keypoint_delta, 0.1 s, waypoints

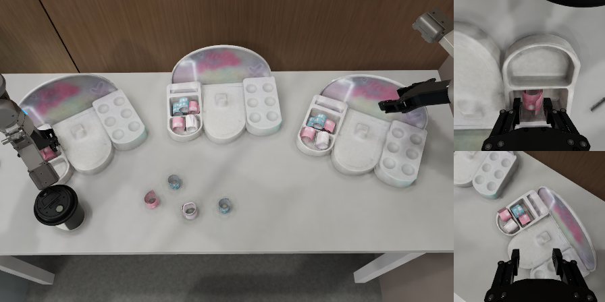R 319 604 429, -34 82 46, 81 1 58, 45. L -439 793 416, -9 99 14, -86 -1 -52, 32. Camera 833, -1 89 46, 100 1 0

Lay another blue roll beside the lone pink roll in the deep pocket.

R500500500498500498505498503 L503464498503500504495500500
